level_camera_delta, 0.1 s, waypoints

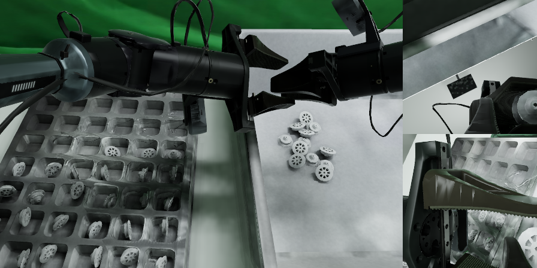R 120 334 385, -80 51 32, 60 70 39, 26. L 112 329 386, 89 36 27, -10 -43 90, 53. Camera 509, 1 75 66, 100 -1 0

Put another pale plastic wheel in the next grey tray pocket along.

R500499500500500500480 L499503499499500500497
